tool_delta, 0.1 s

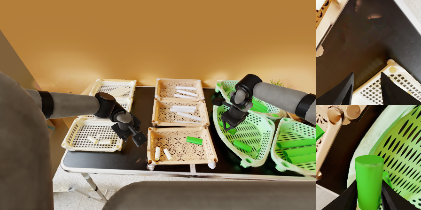R 319 573 420, -1 100 0, 81 1 59, 29. L -122 580 370, 0 100 0, -75 0 -66, 36. Base. Camera 677, 0 72 70, 100 0 0

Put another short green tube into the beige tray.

R501480501500499495495 L476516496500499495501 B500500500
